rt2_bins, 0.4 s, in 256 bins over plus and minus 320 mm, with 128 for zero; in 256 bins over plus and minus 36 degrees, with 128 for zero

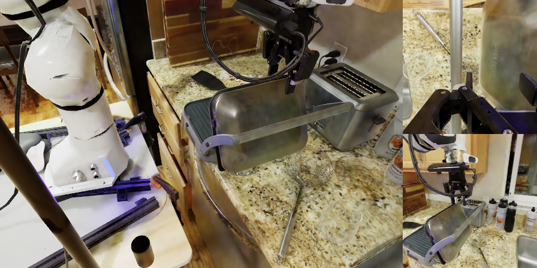R 404 -191 357, -1 -4 -100, 3 100 -4, 57. Camera 38 -569 664, 31 67 -68, 91 -42 0

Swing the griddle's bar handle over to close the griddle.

0 127 118 121 130 128 127 82
